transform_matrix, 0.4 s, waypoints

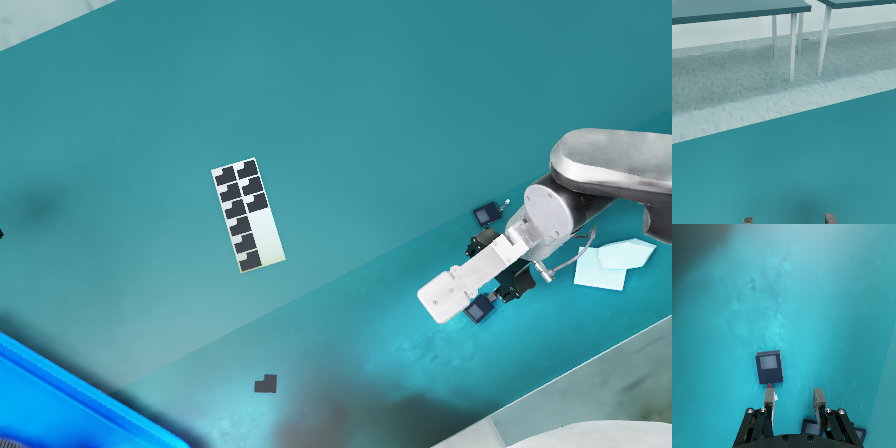R 276 -213 43, -3 20 -98, 98 17 0, 37. L 569 326 156, 79 -24 -57, -27 -96 2, 69. Camera 178 42 976, 25 -12 -96, -43 -90 0
right matrix: -0.170 0.985 -0.034 0.276 0.965 0.173 0.197 -0.213 0.200 0.001 -0.980 0.043; gripper: 0.037
left matrix: 0.556 -0.273 0.785 0.569 -0.139 -0.962 -0.236 0.326 0.820 0.022 -0.573 0.156; gripper: 0.069

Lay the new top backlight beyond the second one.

right matrix: -0.224 0.974 -0.043 0.249 0.955 0.228 0.190 -0.195 0.195 0.002 -0.981 0.037; gripper: 0.038
